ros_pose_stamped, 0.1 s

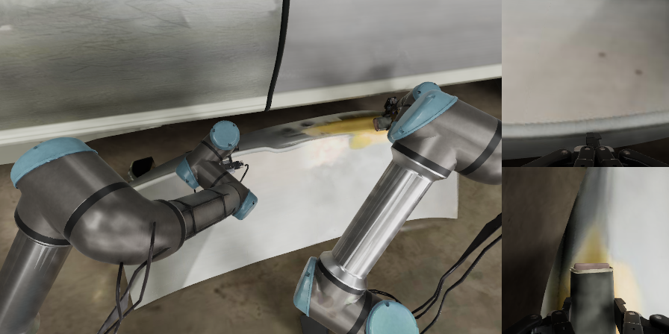R 655 -716 358, 26 -13 -96, -97 -7 -25, 48. L 597 -66 367, 30 3 -95, -11 99 0, 0. Camera 74 -6 1432, 39 -14 -91, -16 -98 8
right_pose: {position: {x: 0.6550, y: -0.7159, z: 0.3577}, orientation: {x: -0.718, y: 0.681, z: -0.141, w: 0.042}}
right_gripper: {position: 0.0483}
left_pose: {position: {x: 0.5967, y: -0.0660, z: 0.3669}, orientation: {x: -0.052, y: 0.987, z: 0.009, w: 0.151}}
left_gripper: {position: 0.0000}

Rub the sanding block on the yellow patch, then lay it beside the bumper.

right_pose: {position: {x: 0.6555, y: -0.7154, z: 0.3574}, orientation: {x: -0.718, y: 0.681, z: -0.141, w: 0.042}}
right_gripper: {position: 0.0079}
left_pose: {position: {x: 0.5964, y: -0.0661, z: 0.3650}, orientation: {x: -0.051, y: 0.987, z: 0.010, w: 0.150}}
